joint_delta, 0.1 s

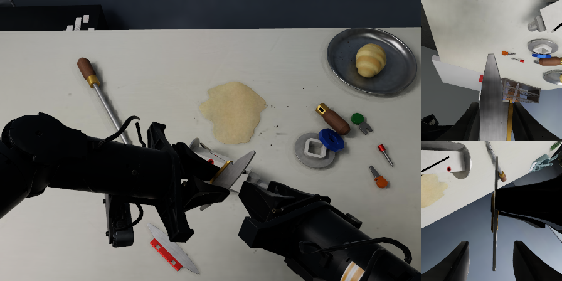R joints 75 64 -38 -68 27 -57, 216 -40 247, 72 52 -47, -19 79 58, 36. L joints -16 86 -53 -67 51 -94, 248 16 205, 9 -81 -58, 95 25 -20, 28. Camera 66 22 640, 49 -1 -87, -1 -100 0

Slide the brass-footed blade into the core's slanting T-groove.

R483519502451474544499 L500500500500500500472
